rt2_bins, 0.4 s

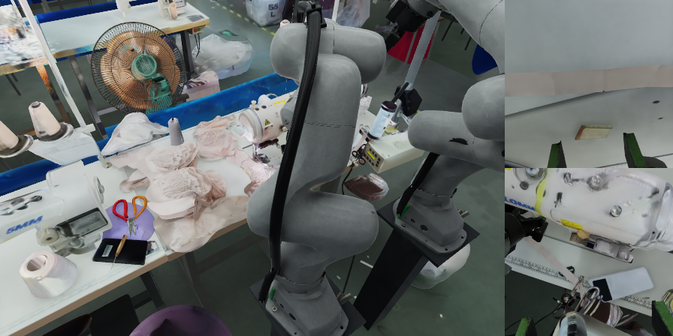R 350 -297 416, 37 19 -91, 43 -90 -1, 87. L 472 -89 21, 58 -11 -81, 20 98 1, 49. Camera -270 553 877, 61 -37 -70, -53 -85 0

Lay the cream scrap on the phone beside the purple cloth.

0 128 128 128 128 128 128 0 128 128 127 128 128 128 113
